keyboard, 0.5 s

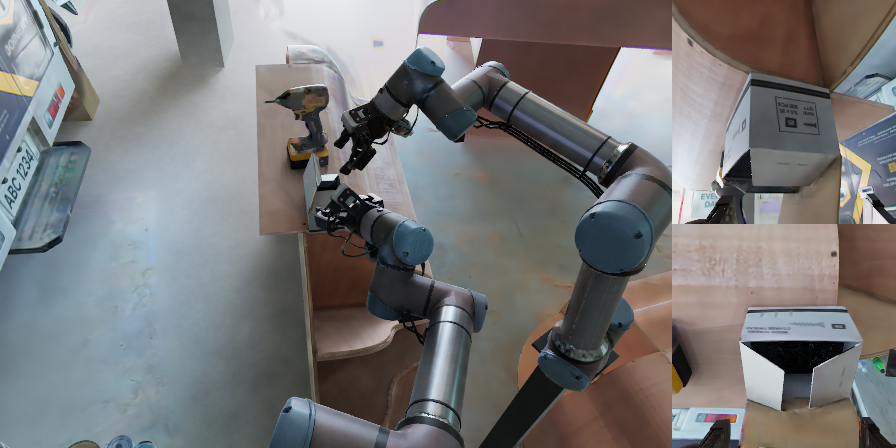R 18 834 900, -58 81 -8, 13 -1 -99, 88. L 6 882 803, -48 46 75, -86 -6 -51, 88. Camera 1272, 1 77 64, 100 -1 0

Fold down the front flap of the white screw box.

L> d20 f3 w3 i3 e1
